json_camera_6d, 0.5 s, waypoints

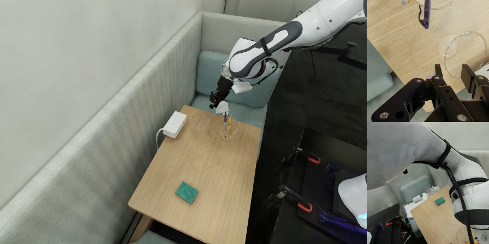R 160 -85 958, -32 75 58, -70 22 -68, 32. Camera 801, 5 -65 -76
{"arm": {"position": [0.160, -0.085, 0.958], "rotation": [0.641, 0.619, -0.454, -0.698, 0.224, -0.680], "gripper": 0.032}}

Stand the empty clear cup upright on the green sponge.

{"arm": {"position": [0.139, -0.068, 0.990], "rotation": [0.783, 0.494, -0.379, -0.530, 0.208, -0.822], "gripper": 0.032}}
